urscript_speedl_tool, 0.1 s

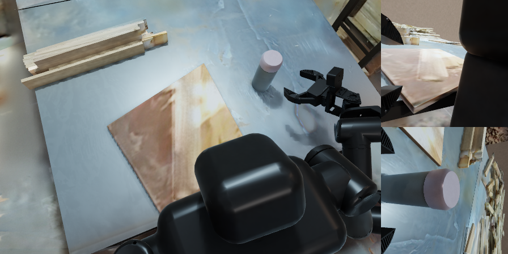R 366 886 520, -64 41 65, 71 0 70, 94. L -96 939 -30, 31 25 92, 10 95 -29, 61. Camera 1033, 0 94 35, 100 0 0

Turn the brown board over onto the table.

speedl(in_tool([0.000, 0.000, 0.000, 0.00, 0.00, 0.00]), a=5) # right
rq_move(0) # right
speedl(in_tool([0.088, 0.076, -0.123, 0.13, -0.10, 0.50]), a=5) # left
rq_move(100) # left
